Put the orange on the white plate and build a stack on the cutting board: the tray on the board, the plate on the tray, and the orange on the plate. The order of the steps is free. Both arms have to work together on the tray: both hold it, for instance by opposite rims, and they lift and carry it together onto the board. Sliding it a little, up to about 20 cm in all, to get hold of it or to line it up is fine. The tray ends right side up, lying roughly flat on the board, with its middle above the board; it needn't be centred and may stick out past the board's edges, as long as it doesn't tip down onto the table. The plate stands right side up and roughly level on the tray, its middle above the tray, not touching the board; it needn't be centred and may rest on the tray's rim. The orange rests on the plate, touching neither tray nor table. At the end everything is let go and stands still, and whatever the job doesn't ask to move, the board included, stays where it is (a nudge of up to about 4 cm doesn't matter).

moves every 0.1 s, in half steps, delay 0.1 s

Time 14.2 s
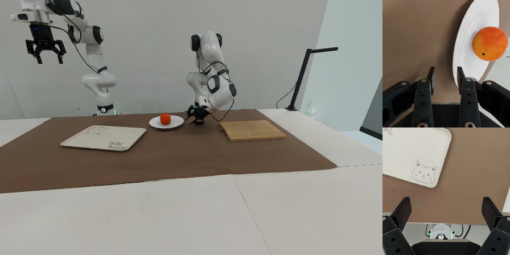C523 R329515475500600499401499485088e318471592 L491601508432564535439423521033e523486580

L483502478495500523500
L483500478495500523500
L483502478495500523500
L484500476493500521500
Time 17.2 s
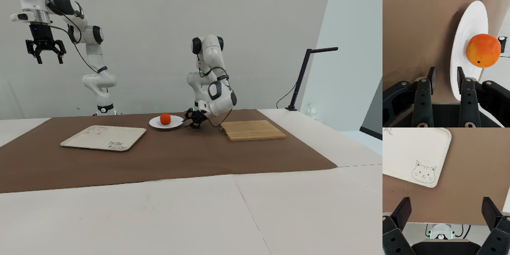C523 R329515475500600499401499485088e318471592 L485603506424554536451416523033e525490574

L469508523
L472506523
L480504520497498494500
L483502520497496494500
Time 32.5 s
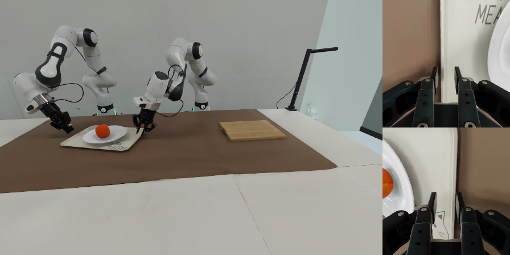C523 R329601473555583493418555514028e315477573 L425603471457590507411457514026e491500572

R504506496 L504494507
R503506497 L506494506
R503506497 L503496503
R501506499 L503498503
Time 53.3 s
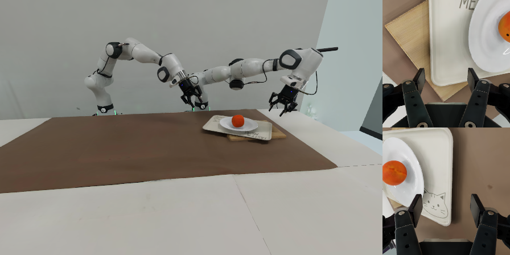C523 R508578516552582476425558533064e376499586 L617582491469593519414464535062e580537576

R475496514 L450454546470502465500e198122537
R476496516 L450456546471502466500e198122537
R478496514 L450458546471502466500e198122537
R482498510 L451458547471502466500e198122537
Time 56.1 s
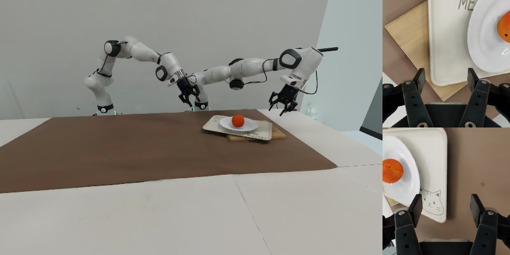C523 R505577518552583477424556533064e373496587 L616581491468593519414463535062e580537576

hold
hold
hold
hold
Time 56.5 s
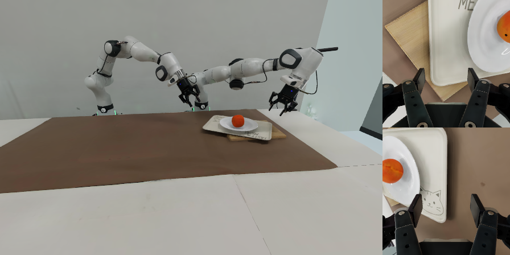C523 R505577518552583477424556533064e373496587 L616581491468593519414463535062e580537576

done
